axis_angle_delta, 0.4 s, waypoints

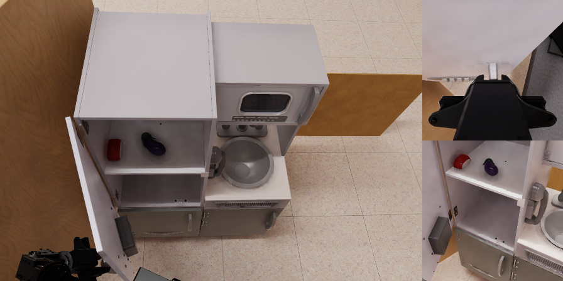R 142 158 95, 17 -46 -87, -95 -30 -3, 23. Camera 1 0 813, 50 -9 -86, -5 -100 7

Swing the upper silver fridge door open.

gripper: 2.8
